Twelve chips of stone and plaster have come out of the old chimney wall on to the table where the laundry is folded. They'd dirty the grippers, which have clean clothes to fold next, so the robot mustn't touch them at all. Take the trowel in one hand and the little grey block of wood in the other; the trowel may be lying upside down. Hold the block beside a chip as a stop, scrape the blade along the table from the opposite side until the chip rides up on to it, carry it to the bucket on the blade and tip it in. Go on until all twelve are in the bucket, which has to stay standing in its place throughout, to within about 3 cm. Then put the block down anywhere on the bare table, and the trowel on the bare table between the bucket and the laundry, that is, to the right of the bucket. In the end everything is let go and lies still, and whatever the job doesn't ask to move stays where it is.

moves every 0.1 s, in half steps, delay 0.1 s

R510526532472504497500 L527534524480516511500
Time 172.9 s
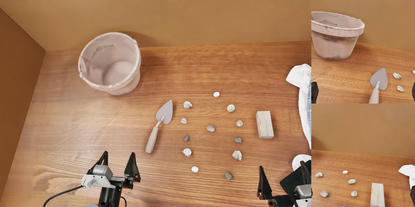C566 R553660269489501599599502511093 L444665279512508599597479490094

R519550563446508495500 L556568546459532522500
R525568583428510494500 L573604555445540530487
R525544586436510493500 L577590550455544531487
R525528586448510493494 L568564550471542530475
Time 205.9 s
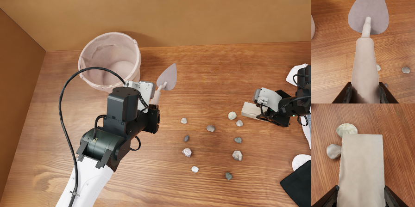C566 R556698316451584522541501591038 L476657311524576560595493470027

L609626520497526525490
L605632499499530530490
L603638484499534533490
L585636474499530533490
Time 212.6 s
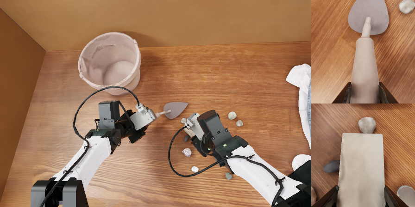C566 R502704301465585540575500566038 L458699312545578543550518415027

R497500511 L512524467492498500490
R497500511 L519522463493498499490
R497500511 L524520456493498499490
R499500510 L526518450493500501490
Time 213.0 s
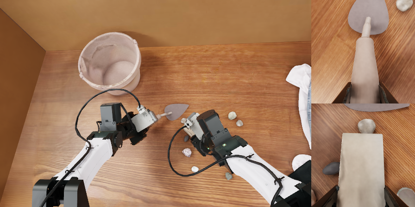C566 R502704302465585540576500565038 L459700311545578544551518416027

R501500507 L528516446493500501490
R501500504 L525512449
L522512452
L521512453
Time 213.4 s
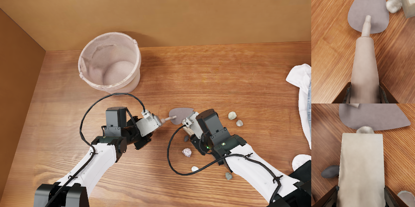C566 R502704302465584541576500565038 L463700307545579542550516415027

L517510460
L511510466
R504488499 L504504473493498499490
R506478497 L500498477491500497490
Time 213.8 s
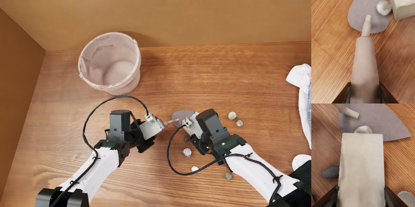C566 R501704302465584541576500565038 L465700305545579542551516415027

R514464489 L493492487486500492490
R520452480 L489486500484500487490
R524446476 L485476516483502480490
R522442477507498504490 L487470524483504475490
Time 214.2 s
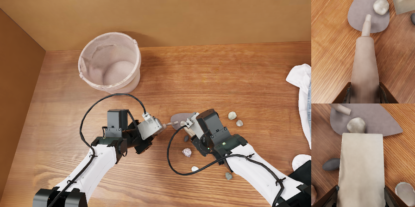C566 R504702300468587539576500564038 L462699304548581533553504415027

R520448477506498506490 L490460524488506477490
R518458479504498504490 L493454524497506483490
R515468484504498504490 L502464516503506489490
R511472489504496504490 L504480507503506491490
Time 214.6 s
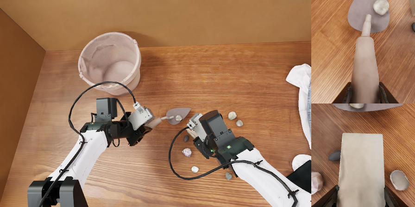C566 R505698298468586539577499564038 L459693308554579529553495416027

R508474491504496504490 L507494496500506494490
R508474491506496506490 L506500494500504494490
R506472491506496506490 L506498497
R506474491506496506490 L506498497
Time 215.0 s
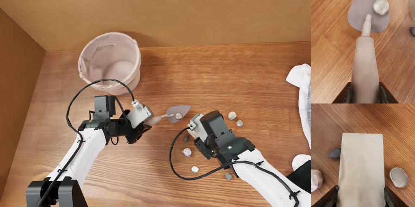C566 R506698297469587539577499564038 L460693308555579528552494415027

R500474497506496506490 L506500497
R499484496504496504490 L503500497
R499496496
hold
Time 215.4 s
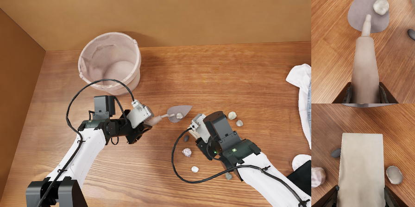C566 R507695297466585541576499565038 L460692308557578528551493414027

hold
L500504497
L500504497
L500504497
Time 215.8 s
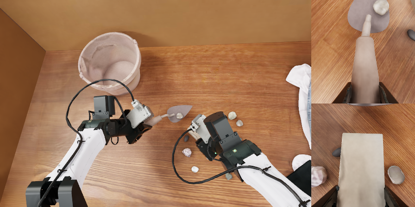C566 R506695297466585541576499565038 L460692308557577528551494414027

L500504497
L500504497
R507500479499486499490 L484468479497474503490
R515498459497472497490 L470434459496446501490
R518498445497462497490 L460398452497422503490
R514498443497456497490 L457374464500410503490
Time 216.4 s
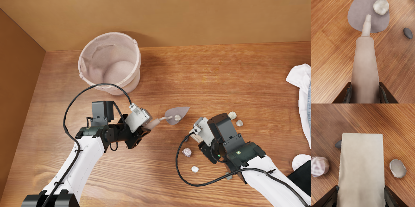C566 R509695292463586536570500572038 L458685303551578537565494424027

R505512458499462499490 L463384466496404501490
R500526472500472500490 L467402465489400500490
R497526483500482500490 L470408476489398500490
R496516490499490499490 L465396496494396503490
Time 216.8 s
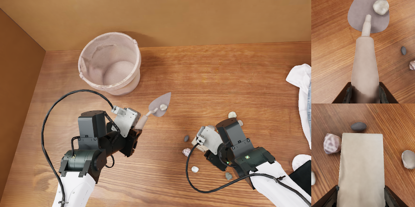C566 R511697287459586531558499581038 L456669295531581550590492457027

R497510494497494500490 L449382532504402504490
R496510496 L435382551513410504490
R496510496 L414406573511428503490
R497510497 L402436586506444503490
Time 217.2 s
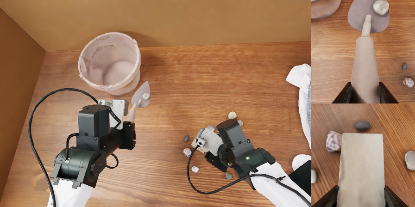C566 R510697286458585530557499582038 L451654301511581557599491494027

R499510496 L386458599504464501490
R499510499 L379464606506476503490
R500510497 L399466591503488477490
R499508499 L426464578501498453490
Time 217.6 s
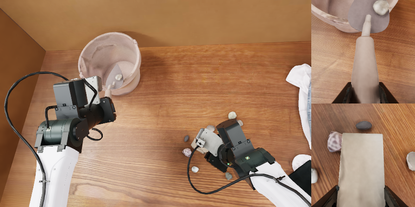C566 R510697286458586529556500583038 L431652318504583556598487513027

L455466557498500419490
L478466548498502397490
L496470541496502381490
L503468540497500371490
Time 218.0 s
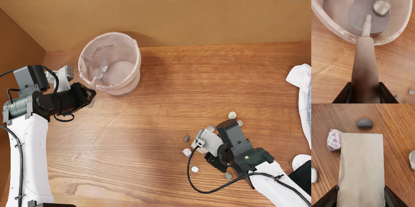C566 R510698286458586529556500583038 L420653325539577550581445521027

L512464534500500388490
L514460528502500407490
L518444513510502459490
L517436500518504504490
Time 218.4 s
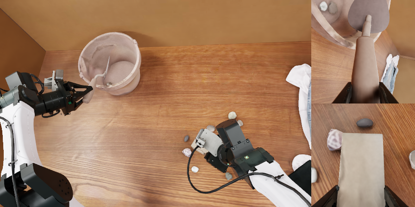C566 R510698286458586529556500583038 L420655329570553549545415527027

L513428479525506555490
L507418462532508593490
L532428428533516606490
L546456402529522602490
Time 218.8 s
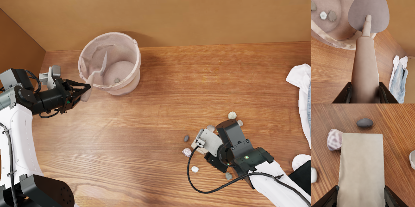C566 R510698286458586529556500583038 L422645325553565555571431513027

L556494381518526590490
L557516374513528583490
L558528378513532578490
L556532386516534572490
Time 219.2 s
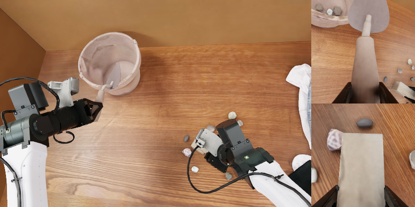C566 R510698286458586529556500583038 L436646304535577554592462493027

L547562412519540563490
L539594432517546556490
L536624449513550549490
L539634454512554545490
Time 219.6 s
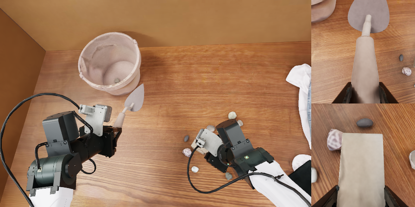C566 R510698286458586529556500583038 L446660292529579554593488467027

L545628463515558542490
L549622464516558541490
L546608473514550537490
L539596477512540531490
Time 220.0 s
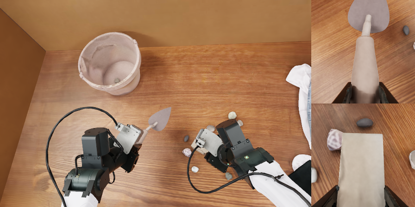C566 R510698286458586529556500583038 L457682287533580550579506438027

L527580490507522524490
L517574494502508518490
L504548496500500514490
L494524497499496510490
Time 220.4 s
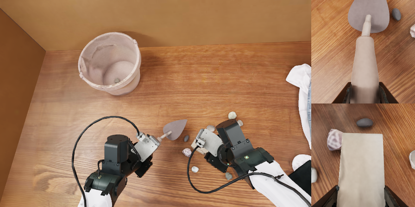C566 R510698286458586529556500583038 L462694285534581548570513430027

L492506500500494508490
L492502503501494507490
L492502503501494507490
L492502503501496507490
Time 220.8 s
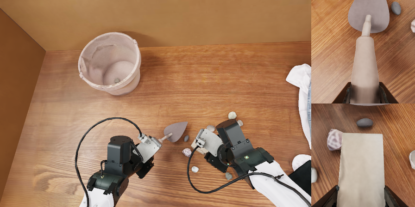C566 R510698286458586529556500583038 L462694285532581548570514430027

L493500501501496504490
L496500501
hold
hold
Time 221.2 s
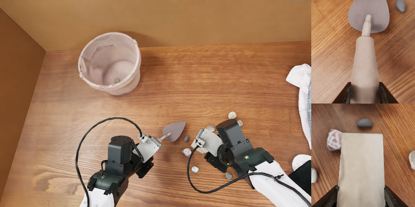C566 R510698286458586529556500583038 L461694285530582549570516431027

hold
hold
hold
R487512510 L504512499
R473524521501502501490 L506524497501500499490
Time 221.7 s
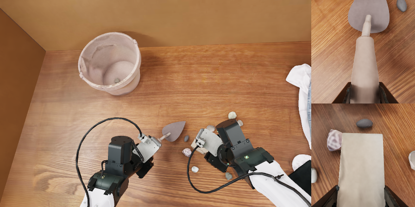C566 R510698287458586529556500583038 L461695286530581550571516431027

R473532521 L507530493
R477532512 L506532489
R487522504 L508532489
R492512503 L510530490
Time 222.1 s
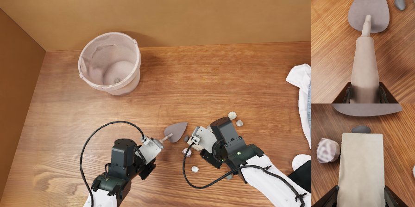C566 R506704290457586529557500582038 L463698285531580551571517431027

R493504501 L507524490
R494504500 L501516490
R496504499 L507514487
R497502497 L515514481
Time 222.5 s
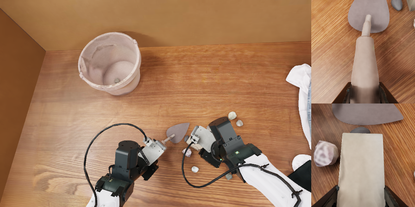C566 R506704290457585530557500582038 L464700285531580551571516432027

R497504497 L520514477
R497502497 L520512474
R500504497 L518510473
L520510474
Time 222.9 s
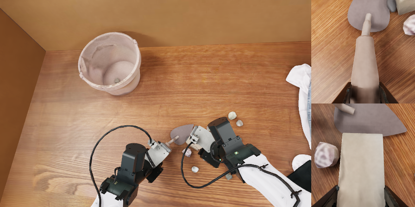C566 R506704290457585530557500582038 L469700282531580551571517431027

R501502499 L513508479
R501502499 L506508486
R504492496 L500502489494500497490
R506480494 L497496492491502494490
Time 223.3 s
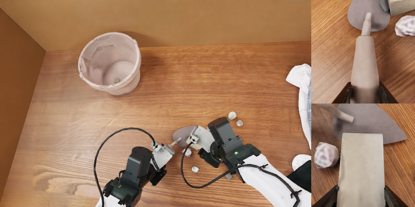C566 R506704290457585530557500582038 L470700281530580552572517433027

R514468489 L489490497487502487490
R524456484 L484484504486504480490
R530448484 L482474516484506476490
R527446487507498501490 L485462524486508472490
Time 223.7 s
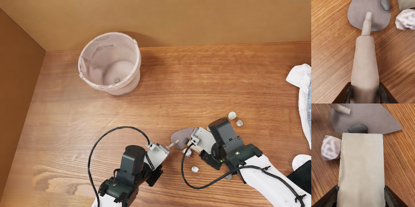C566 R507701287459587527558501582038 L466701279534583544575504434027

R528458488507498501490 L489448531493510476490
R525470486504496501490 L495436534501512479490
R521482487 L504444530507514484490
R515488487 L509460523508512491490
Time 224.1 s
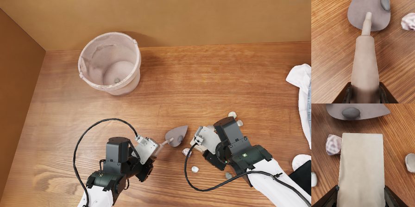C566 R510696287459586529558500581038 L462696282541582540575494434027

R511490486 L510474515507510493490
R511492486 L507478513506508494490
R511492486 L506478514506506494490
R507492490 L504478516504506496490
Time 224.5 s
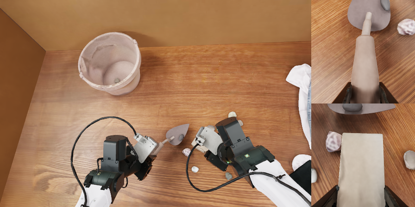C566 R511695286459586530557499582038 L463695282544581539573493432027

R501496493 L503480514506504497490
R500500494 L504488510
R500500497
hold
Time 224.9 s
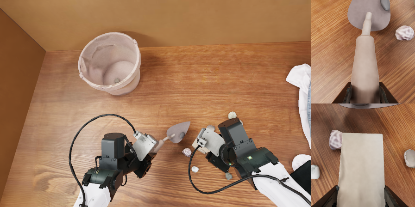C566 R511695285458586529556500583038 L464693283545580540572494431027

hold
hold
R507498487501486501490 L477454506499474501490
R514498472501472499490 L456408507497448503490
R514498460503462500490 L441368523503424503490
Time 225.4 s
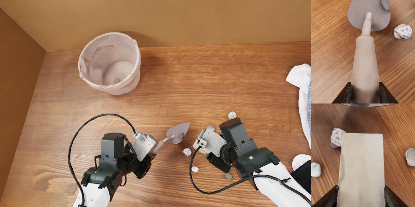C566 R513695283457586526553501585038 L462689281542582539576491436027

R508500460504454501490 L435352540507410504490
R503512472504464501490 L435364546500404503490
R497526483504472501490 L435376546497402503490
R494522489501484501490 L430392563497410503490
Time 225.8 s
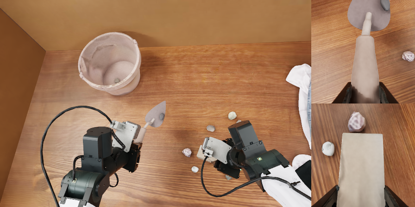C566 R515696278452586519536499593038 L454661289519582555597493476027

R496516496499490501490 L423408576499418504490
R497516497 L412436593499436501490
R497516497 L402456600499450501490
R497516497 L395476607499468501490
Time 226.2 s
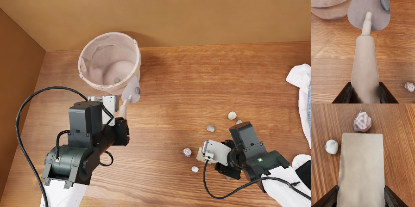C566 R514696278451585519534498594038 L444650304506582557600491503027

R497516497 L399490608499482499490
R499514499 L417494593496492476490
R499510499 L438494574494498452490
R500504500 L464492551489502419490
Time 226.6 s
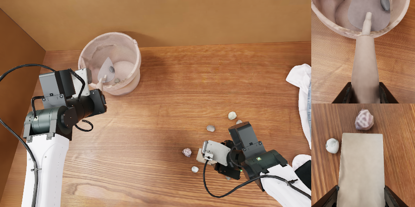C566 R514698278451586517533500594038 L427649321508583555597481515027

L483492540491502395490
L499494535492502380490
L509492534490500370490
L516488530492502383490
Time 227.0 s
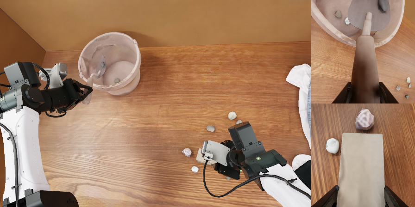C566 R514698278451586517533500594038 L419651326549573549573436523027

L517484525498500397490
L520468511507502448490
L518458496511504489490
L517446477517506542490
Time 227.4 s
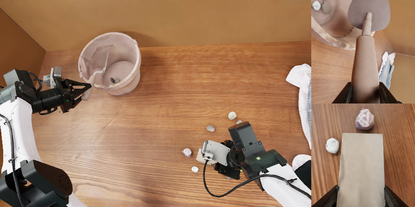C566 R514698278451586517533500594038 L419652330570553548547415524027

L512440462523506579490
L528442429528512597490
L540464402521514596490
L550504378511516583490
